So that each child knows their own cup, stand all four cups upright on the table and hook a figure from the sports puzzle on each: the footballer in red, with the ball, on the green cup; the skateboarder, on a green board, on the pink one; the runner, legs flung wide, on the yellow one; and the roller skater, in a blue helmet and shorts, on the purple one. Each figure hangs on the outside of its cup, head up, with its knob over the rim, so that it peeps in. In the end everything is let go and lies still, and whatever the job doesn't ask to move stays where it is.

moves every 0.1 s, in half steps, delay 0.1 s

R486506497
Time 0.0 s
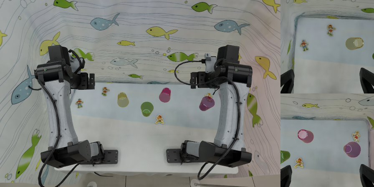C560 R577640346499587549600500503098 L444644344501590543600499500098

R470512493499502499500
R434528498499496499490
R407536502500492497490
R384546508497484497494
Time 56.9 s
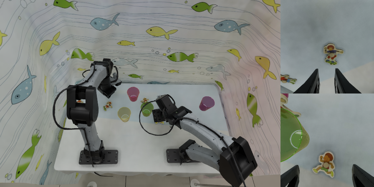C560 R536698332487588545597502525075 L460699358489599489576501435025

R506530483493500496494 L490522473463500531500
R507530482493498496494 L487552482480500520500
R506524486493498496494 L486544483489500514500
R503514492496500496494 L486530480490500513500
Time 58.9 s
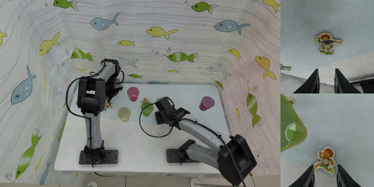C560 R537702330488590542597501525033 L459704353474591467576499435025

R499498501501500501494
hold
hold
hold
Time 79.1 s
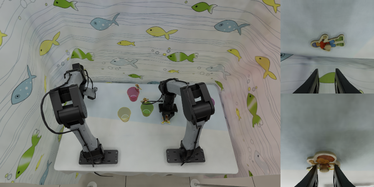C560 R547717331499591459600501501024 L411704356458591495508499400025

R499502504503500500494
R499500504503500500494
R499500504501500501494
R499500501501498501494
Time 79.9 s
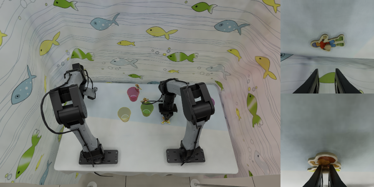C560 R547717331499591460600501501012 L411704356458591495508499400025

R500500503500500500507
hold
hold
hold
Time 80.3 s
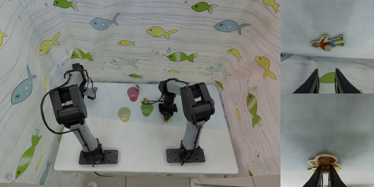C560 R547717331499591460600501501012 L411704356458591495508499400025

R501462507514496497500
R503426514527494493500
R491390514551484489500
R480370511568474486500
R462380498572468488500
R458396488569468490500
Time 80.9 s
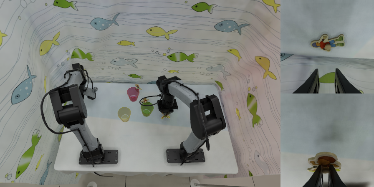C560 R544703333502598481600499509012 L411704356458591495508499400025

R449418486568470495500
R442426493571472503500
R431434495571476512500
R425438498569480519500
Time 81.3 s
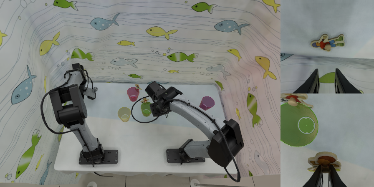C560 R532687330500598521595494530012 L411704356458591495508499400025

R393438500565482534500
R367436499559480546500
R352444498538482533500
R354458495518482513500
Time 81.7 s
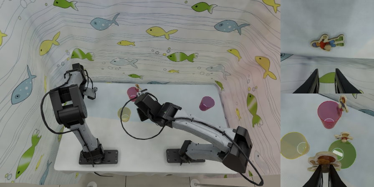C560 R507675329469578555589502546012 L411704356458591495508499400025

R381512497506488497500
R408544495503490497500
R452554497503496500500
R472548500504500504500
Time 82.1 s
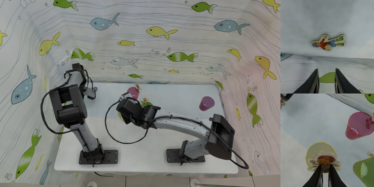C560 R488680328464576554583501555012 L411704356458591496508499400025

R494530497
R503520494
R503506494
R501502496
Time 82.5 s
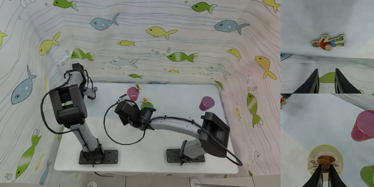C560 R486685329462575554583502555012 L411704356458591496508499400025

R501502496
R501502496
R503502497
hold
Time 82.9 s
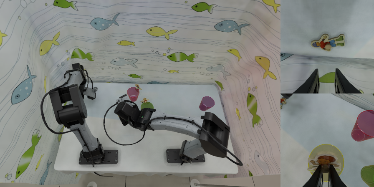C560 R486685328462575555583502555012 L411704356458591496508499400025

hold
hold
hold
R500506517513498499500
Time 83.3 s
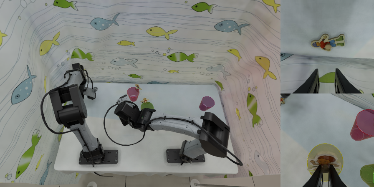C560 R486685328463575555584501555012 L411704356458591496508499400025

R500514534527498496500
R480510554537498509500
R462502566542498520500
R467502561531500514500
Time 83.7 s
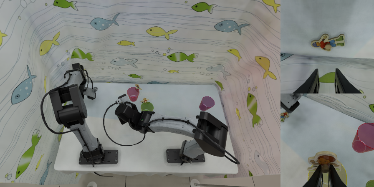C560 R483685332457564564584502555012 L411704356458591496508499400025

R486512548517502503500
R501526530507502496500
R507534516503500494500
R514540506501500493500
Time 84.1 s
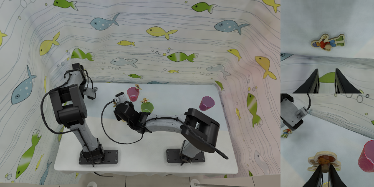C560 R477686339451550571583504555012 L411704356458591496508499400025

R516536501501502493500
R518524496501502496500
R518514490503502500500
R517522489501500499500
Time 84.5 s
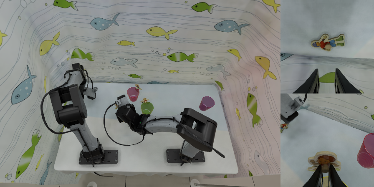C560 R478690339452550572584502554012 L411704356458591496508499400025

R510524487500498497500
R504518493
R500516497
R499512499
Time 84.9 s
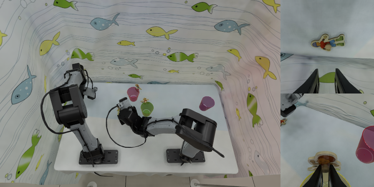C560 R481694337452550572584501554012 L411704356458591496508499400025

R499510499
R499504499
R500504500
hold
R500504500
R500504500
hold
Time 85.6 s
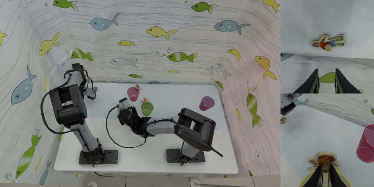C560 R481695337453550572584501554012 L411704356458591496508499400025

hold
hold
R500500500501500501514 L500524492497500500500
R497500500501500501514 L500550483496500499500
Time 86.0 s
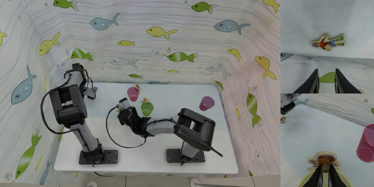C560 R481695337452550572584501554014 L411704356458591496508499400025

R501478499503500506508 L500570483
R504454499506500511500 L503582475492500497500
R513426485507504518500 L503570480493500499500
R517398475506508525500 L500554483496500499500
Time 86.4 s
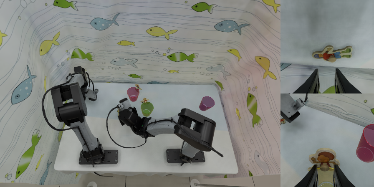C560 R481694336452549573584502555025 L410713357457590497508501400025

R552392468500514523540 L500536483
R588400472493520518540 L503524480
R620416485490522513540 L503520477494500497500
R630428495489524508534 L503520477494500497500
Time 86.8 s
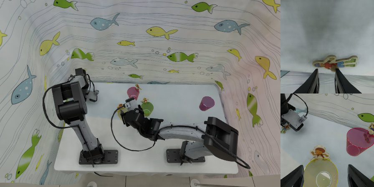C560 R491681330453549574586506551069 L410716358457590498508502400025

R627438509489524506522 L503520477494500497495
R617438516489524508507 L503520477494500497495
R590466512489520503500 L504520479494500497494
R568488506487516499500 L506518480496498496494
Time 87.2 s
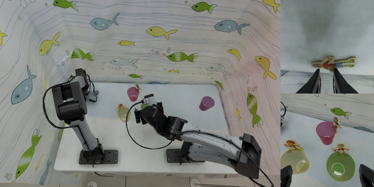C560 R512675330465556575592505539097 L410716357456590498508502400021

R533488504493508501500 L506518483494498494494
R508476506500504508500 L507518484496500493494
R496468504503500511500 L509518486496500493495
R496470504503500511500 L509518486496500493495
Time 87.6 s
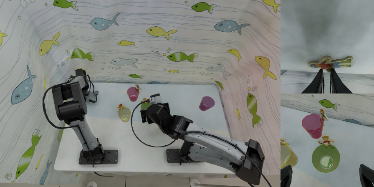C560 R521677331473562573594502533097 L409716356455589497508501400011

R497470506503502511500 L509516489497500494495
R497470506504502510500 L510516490497500492495
R496472504503502508500 L511516492497500492500
R496478504501500507500 L511516492497500492500
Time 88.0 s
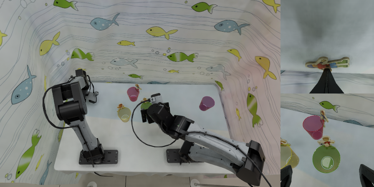C560 R521676331472561574594504533097 L409716356454589497508500400000

R497486503 L511516492499500493500
R500494500 L510516493499500493500
L511516492497500492500
L511514492497500492500
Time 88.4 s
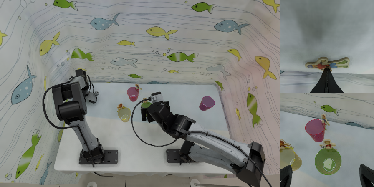C560 R520673331470560574594507533097 L409716356454589497508501400000

L510514493497500492500
L510514493497500492500
L510514493497500492500
L510514493497500492500
R511472506503498506500 L510516493497500492525
R521444510506496511500 L510514493497500492525
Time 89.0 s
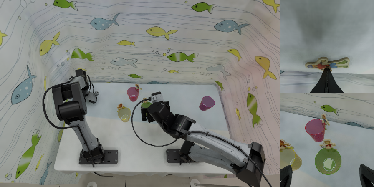C560 R520673331470560574594507533097 L409716356454589497508501400000

R559432517503498506500 L510516490497500492515
R590440520497500497500 L504504496
R617458525489506489500
R621464529486506486500
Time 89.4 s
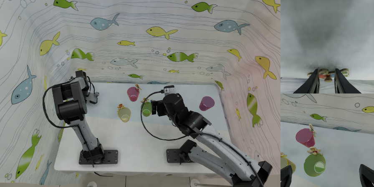C560 R536663336475560576597510523097 L410718355457590496508500400025

R626466530485508484500 L496458518508500503500
R627462532483510483500 L490420535517500506500
R631466533480512486500 L490384535517500506500
R636468535479514487500 L487350538520500509500
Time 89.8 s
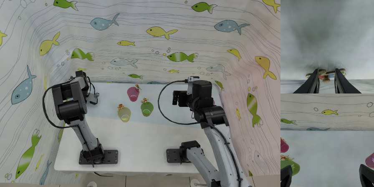C560 R563655341495568573600504502097 L411717354460591493508496400025

R627472529482512490500 L484362535521500510500
R617476525482512493500 L484392530520498511500
R581496513483506497500 L489462514510500510500
R552514507484502501500 L493510504504500507500
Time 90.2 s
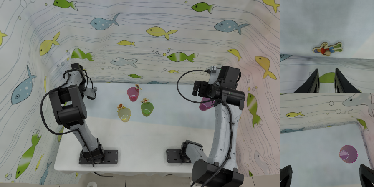C560 R587650345510577563599500485097 L411704355460592495508498400025

R520520503489496503500 L493510501501500507500
R504514504493494501500 L493502501501500507500
R497508506497494500500 L490492510504500507500
R496508504 L490490510504500507500
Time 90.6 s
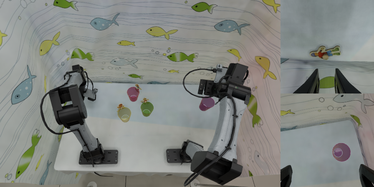C560 R592651345511580559598499483097 L412706354460592494508497400025

R496510504 L490490510504500507500
R496510504 L490490510504500507500
R496508504 L491490508504500507500
R497508503 L493490507503500506500
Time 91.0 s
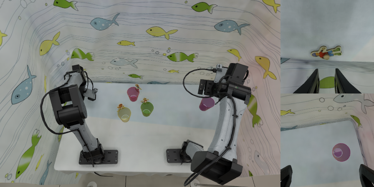C560 R592651345511580559599499484097 L411706354460592495508498400025

R499508501 L493492504501500507500
R499506501 L494492503
R499504501 L496492504
R500504500 L499494501
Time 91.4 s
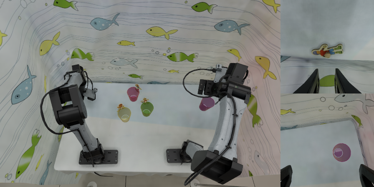C560 R591651346510580558599499485097 L411706354458591495508499400025

R500504500 L500496503
L500496503
L500496503
L500496503
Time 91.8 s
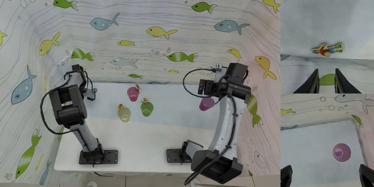C560 R591652346510581558599499485097 L410706354457590495508498400025

R501504499 L500496503
R501504499 L500496503
R500504500
R499504499
R499504499
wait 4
L484516493499498499506
L469532486497498497506
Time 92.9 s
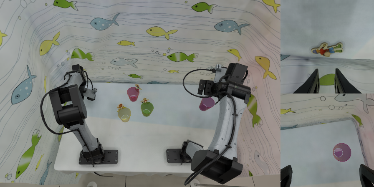C560 R591652346510581558599499485097 L410706355457590495508499400027

L472548489497498497500
L482566484496498496500
L499564482490500493500
L507554476487500493500
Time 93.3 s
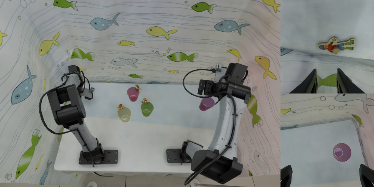C560 R591652346510581558599499485097 L405708357455589500510505401031

L507540476489500494500
L507536479490500493500
L507534479490500493500
L507534479490500493500
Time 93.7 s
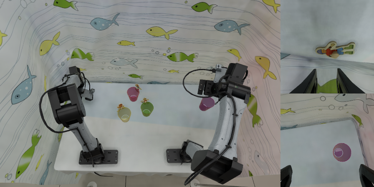C560 R591652346510581558599499485097 L405710357455590499510504401031

L504528482492500494500
L503518489494500497500
L501508496
hold
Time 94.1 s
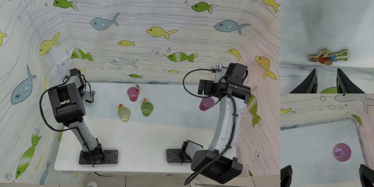C560 R591652346510581558599499485097 L406713354457590495510500400031

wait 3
L501506499
L501514496499500499500
L501518496
L501518496
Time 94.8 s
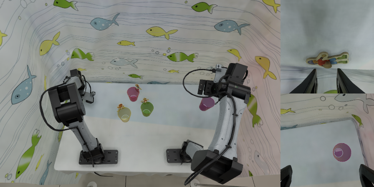C560 R591652346510581558599499485097 L406714354457590496510500400031

L500516500
L499516501
L499510501
L499506499
